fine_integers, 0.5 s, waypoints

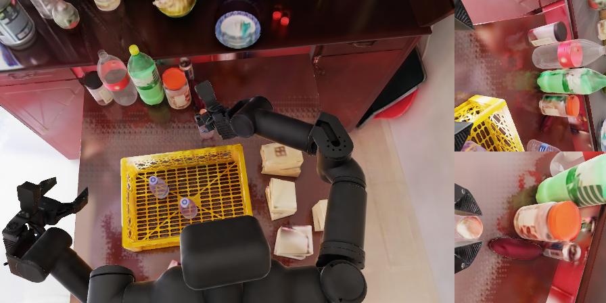R 613 30 186, 55 28 -79, 44 -90 -1, 32. L 375 449 253, 75 -30 -59, -39 -92 -2, 103. Camera 17 -20 1313, 37 -2 -93, -9 -100 -2
61295,3036,18585,-27600,-6419,-9493,3199,37510,44869,25303,26138,-5472,13309,10300

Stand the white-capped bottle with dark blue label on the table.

61323,3040,17364,-27593,-6415,-9492,2540,37510,44869,25303,26139,-5472,13309,10300
